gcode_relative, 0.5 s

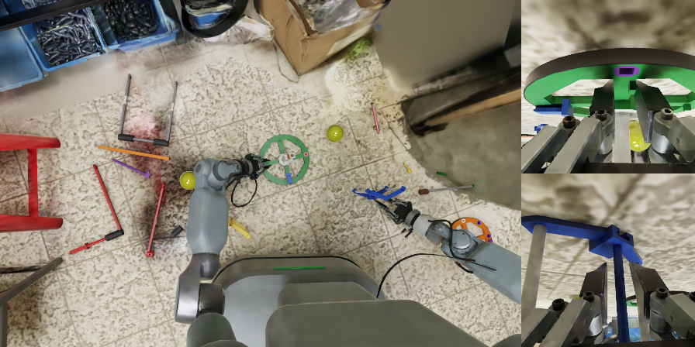R 243 -343 41, 46 53 -71, -75 66 0, 21. L 382 70 11, 17 -69 -71, 97 23 0, 16. Camera 293 200 1105, 5 -9 -100, -1 -100 9

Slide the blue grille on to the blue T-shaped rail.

T1 G91 G1 X7.4 Y7.8 Z-10.1 A0.0 B0.0 C0.0 S17.1
T2 G91 G1 X0.0 Y0.0 Z0.0 A0.0 B0.0 C0.0 S0.0
